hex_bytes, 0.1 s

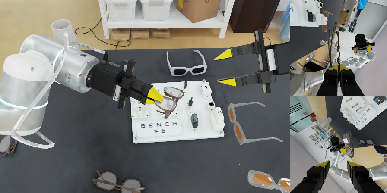R 168 360 388, -97 25 -1, 20 72 -66, 43. L 28 436 366, 89 10 -43, 25 -92 29, 3. Camera 685, 0 76 65, 100 0 0

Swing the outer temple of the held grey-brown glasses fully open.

7D57E38C48227D983B7BC7F48877AD6E8888709FFF
